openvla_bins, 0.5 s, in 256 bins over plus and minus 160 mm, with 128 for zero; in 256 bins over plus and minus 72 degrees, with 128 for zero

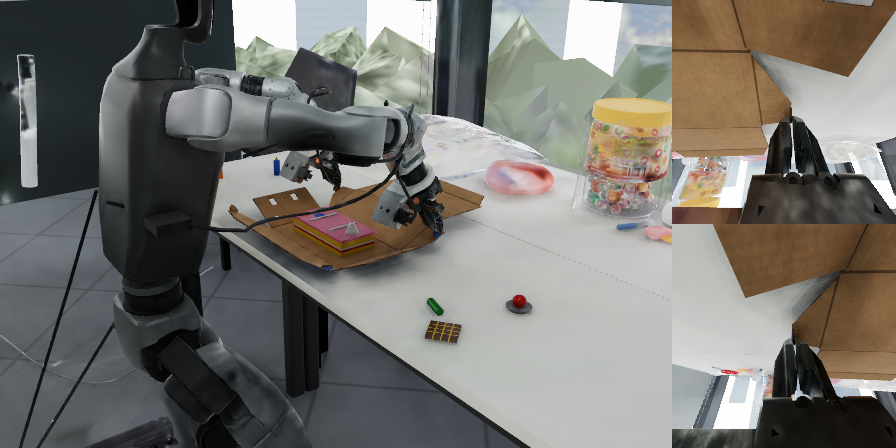R 167 6 1148, 42 74 53, -55 -26 79, 2. L -1 -83 1369, 36 71 60, -59 -33 74, 2. Camera 479, -1 -93 -37

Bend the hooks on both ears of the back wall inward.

117 122 122 129 151 103 0 121 125 116 158 121 112 0
